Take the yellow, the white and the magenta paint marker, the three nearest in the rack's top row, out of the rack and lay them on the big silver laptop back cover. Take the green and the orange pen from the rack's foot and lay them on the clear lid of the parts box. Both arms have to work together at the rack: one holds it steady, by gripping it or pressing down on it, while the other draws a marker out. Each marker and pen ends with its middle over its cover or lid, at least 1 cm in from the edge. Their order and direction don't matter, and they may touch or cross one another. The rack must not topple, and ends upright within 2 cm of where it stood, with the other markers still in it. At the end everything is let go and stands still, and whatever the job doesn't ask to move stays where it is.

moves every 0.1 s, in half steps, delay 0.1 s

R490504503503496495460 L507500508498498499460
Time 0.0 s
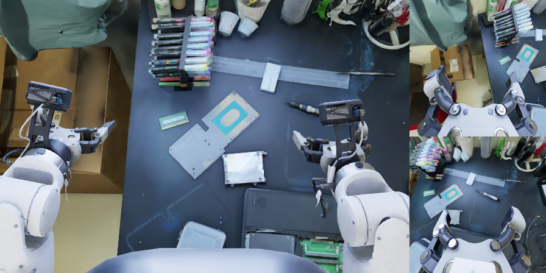C574 R563707317490560580599501512121e572699194 L442702322514559580598503480121e429695201

R481506508503492489460 L515500514496498495460
R466516510504484480460 L530500531493496492460
R455516516509480474460 L537502541490494488460
R448522514508478472460 L545498547492494486460
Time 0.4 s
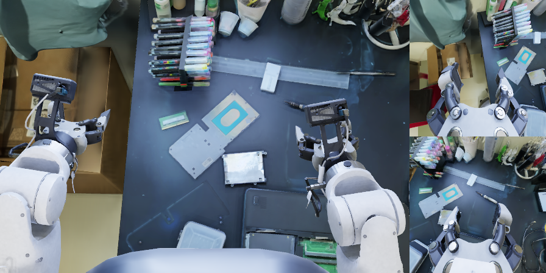C574 R557709319490557582597487520065e574699195 L447703327515562577599497483063e432695208

R448522515508478471460 L543498548492494486460
R448520515508478471474 L545498547490494486460
R448520515508476471487 L545498547490494486466
R449520517508476471500 L545498547490494486482
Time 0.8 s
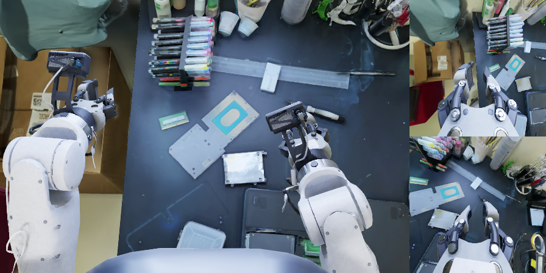C574 R547713322489554584588466533024e577698198 L455703336517566573598486489002e439694220

R451520517510478470500 L543500548490494486500
R449518517510478472500 L545498547490494486500e520482559
R448522515508476471500 L545498547490494488500e517480557
R451520517508478471500 L545498547490494488500
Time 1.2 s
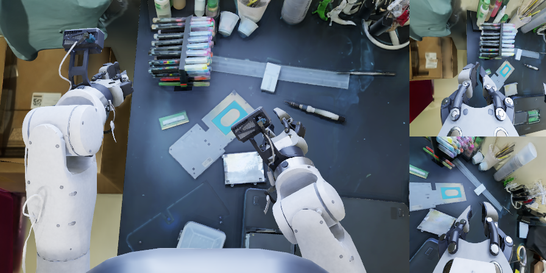C574 R537717326487550585572446543023e579698203 L464703345520570569597476496000e444691232

R451520517508478471500 L545498547490494486500
R449520517510478470500 L545498547490494486500
R449518517510478470500 L543498546490494486500
R448520515508478471500 L543498546490494486500e506468555
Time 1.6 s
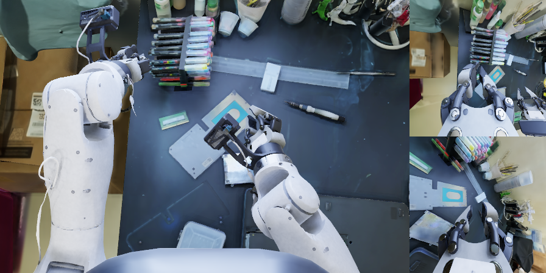C574 R527721329484547587552429548023e580697210 L473704354524573564594467503000e449685242

R451518517508478472500 L542498548490494486500e501464554
R451518517508478472500 L540500549490494488500
R449518519510478470500 L543498548490492486500
R447518518510478470500 L545502545490494486500
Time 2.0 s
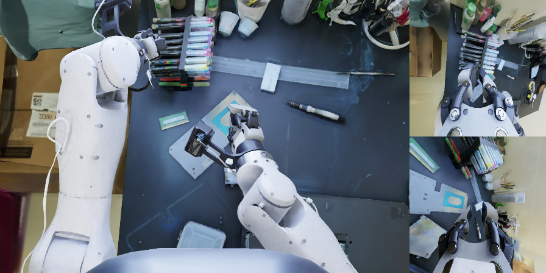C574 R518725333481545587528417549023e579696217 L481704364528575560590458511000e451678252

R447518518508478472500 L540508544490494488500e506452548
R447516518508478472500 L535522540491496490500e502456541
R453514516509480474500 L525530534494498495500
R466510510506486484500 L515524521495498497500
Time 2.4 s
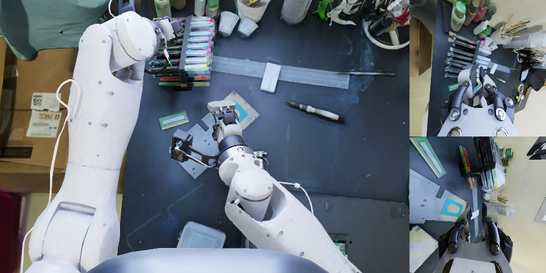C574 R508728336477544587503411546023e577694225 L488708372531576557587453516000e454670260

R473508508504488486500 L514520512
R475508507504490486500 L510520512
R477508507505490488500 L509524508
R478506504503492491500 L506520507
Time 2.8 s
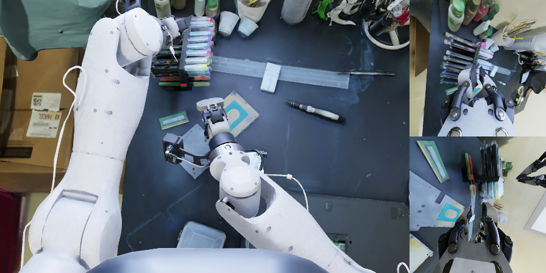C574 R504730338474543586491410543023e575693229 L490713374531577556587453517000e455666263

R485504505502494491500 L506514507e490492509
R487502504502496493500 L506508505499500498500e488494508
R489502503503496495500 L497510503
R484504503502494493500 L497512505
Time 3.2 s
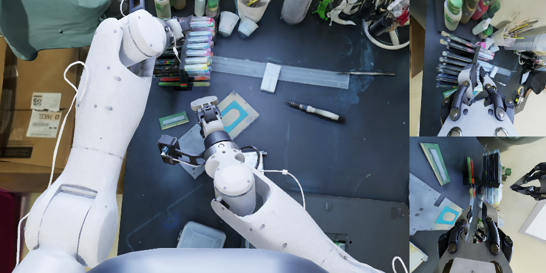C574 R502731339474544586486410541023e574692231 L491715375532577556586452517000e454665264

R485504505502494493500 L499514504
R487504504503494495500 L501510504
R492502500 L501504502
R496500499
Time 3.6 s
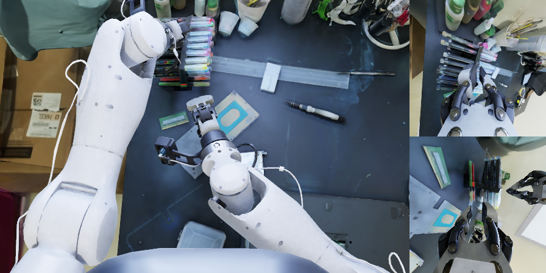C574 R500732339473543586481410539023e573692232 L491717376531577555586453517000e454664265

hold
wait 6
R500506506 L502506501
R502514512 L503510503
R506526525 L503518503
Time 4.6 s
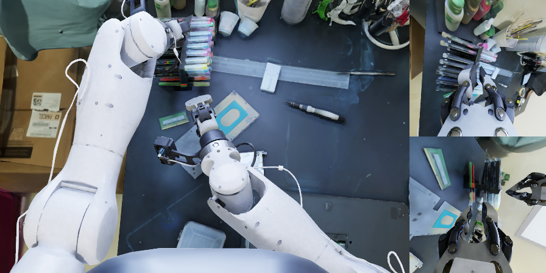C574 R499733340472543586481410539023e572692233 L492718376531577556586452517000e454663265

R505532532 L503518503
R505526524 L502514501
R503520518 L502510501
R503520518 L500508500
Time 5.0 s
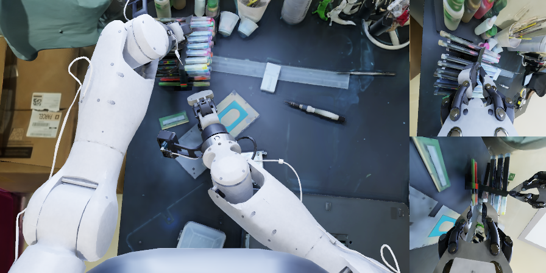C574 R500738345472543586481410539023e570691236 L492721377531577556586452517000e454662266

R505518517 L499508498
R502514514 L499508498
R502512512 L499508498
R500508508 L499508498
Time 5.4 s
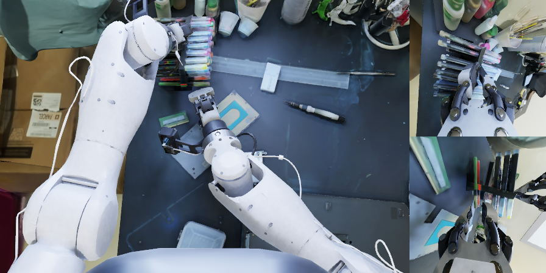C574 R500741348472543586481410539023e567690238 L492722377531577556586452517000e454661266

R502508508 L499508496
R500510508 L497508497
R503512510 L496510495
R502508506 L496512495
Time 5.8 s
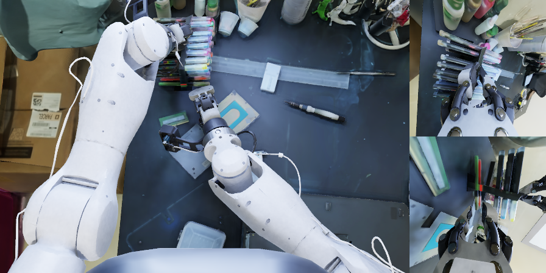C574 R501743350472543586481410539023e566690239 L492722377532576556586452517000e454662266

R501502504 L496510495e487506500
L496510495e487504500
L489510497
L489510499
